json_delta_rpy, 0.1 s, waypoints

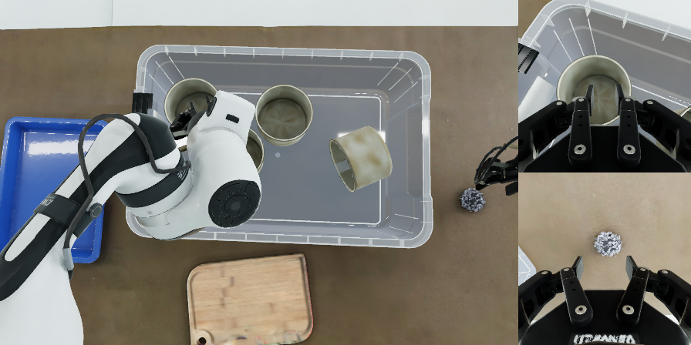R 521 -490 93, -28 8 -96, -18 -98 -3, 62. L 685 119 153, 60 27 -75, 37 -93 -4, 30. Camera 467 -14 861, 11 2 -99, 0 -100 -2

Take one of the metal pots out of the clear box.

{"right": {"position": {"x": 0.9, "y": -5.3, "z": -15.5}, "rotation": {"roll": -0.1, "pitch": -1.8, "yaw": 0.3}}, "left": {"position": {"x": 19.4, "y": -13.7, "z": -5.7}, "rotation": {"roll": 0.7, "pitch": -2.0, "yaw": 0.9}}}
